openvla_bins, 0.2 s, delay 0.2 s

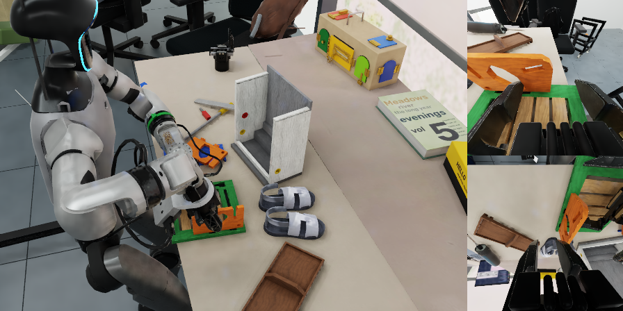R -35 129 850, 32 65 69, -24 -65 72, 28. L -87 151 935, 21 87 -45, -97 15 -18, 79. Camera 767, 0 -75 -67

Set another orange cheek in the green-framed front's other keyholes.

123 111 137 155 126 138 90 126 108 131 129 133 127 255
